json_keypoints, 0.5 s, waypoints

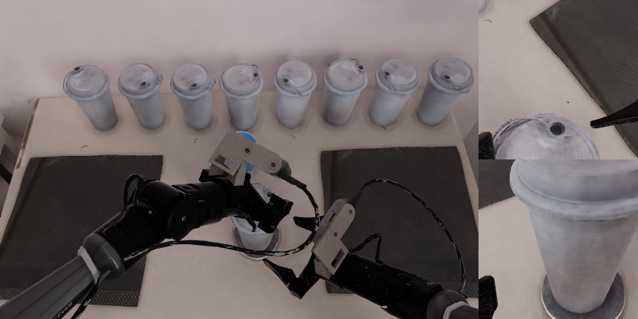R 274 -76 102, 55 73 -41, 80 -60 0, 93. L 321 -34 200, 40 -56 -73, -64 -74 21, 93. Camera -2 -14 848, 52 2 -86, -1 -100 -3
{"right": {"points": [207.9, -163.0, 151.2, 228.7, -41.7, 102.1, 318.6, -109.4, 102.0]}, "left": {"points": [273.1, 32.3, 286.9, 285.3, -76.1, 211.5, 357.3, 7.3, 187.6]}}

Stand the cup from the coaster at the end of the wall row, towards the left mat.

{"right": {"points": [149.5, -167.1, 206.9, 186.2, -57.0, 142.3, 262.2, -141.7, 141.4]}, "left": {"points": [237.3, 67.9, 269.9, 258.3, -39.5, 194.8, 334.3, 43.8, 182.5]}}
